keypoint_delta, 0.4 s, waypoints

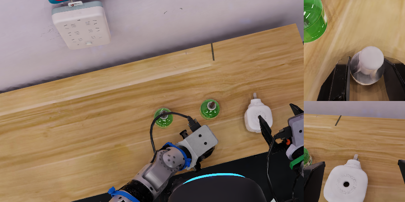R 277 954 207, -32 41 85, 93 0 35, 71. L 133 1053 160, 63 66 41, 56 -2 -83, 28. Camera 1067, 0 97 24, 100 0 0

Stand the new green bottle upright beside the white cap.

R500500500496500498504500502 L504505499493499513514498483
